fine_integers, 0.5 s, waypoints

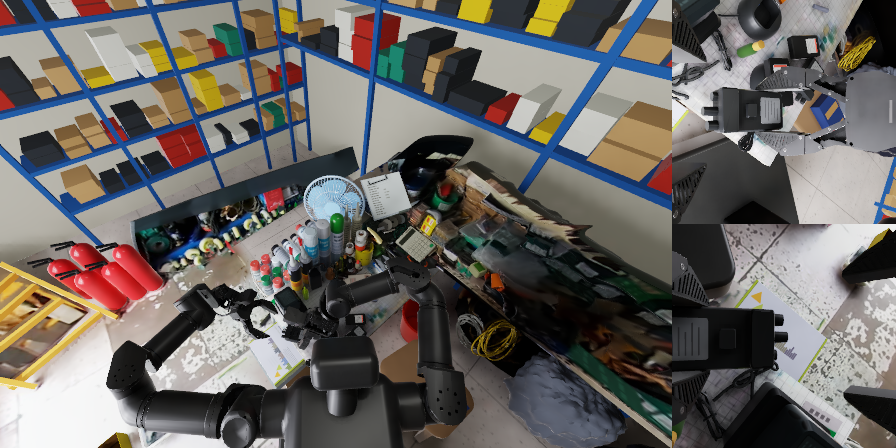R 299 128 123, 10 36 -93, 96 -27 0, 56. L 327 242 181, -17 -65 -74, -97 26 0, 86. Camera -104 25 1255, 66 -4 -75, -6 -100 0
29867,12772,12349,-22940,-17415,-4424,5642,32718,24157,18109,15184,-19784,5919,8630

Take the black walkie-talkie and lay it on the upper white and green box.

29900,13175,12561,-22914,-17424,-4465,1545,31706,19728,13428,15342,-19737,5761,8438
